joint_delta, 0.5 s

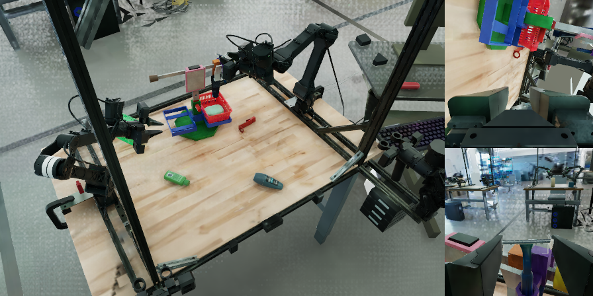R joints 7 77 55 11 77 12, 133 -129 332, 94 33 -4, 33 -94 -5, 41. L joints 46 59 21 5 47 101, 104 181 149, -11 -93 -35, 20 -37 91, 26. Camera -791 462 1036, 57 -36 -74, -53 -85 0

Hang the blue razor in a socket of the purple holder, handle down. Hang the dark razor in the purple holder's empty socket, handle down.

R501509469543502497459 L500500500500500500501
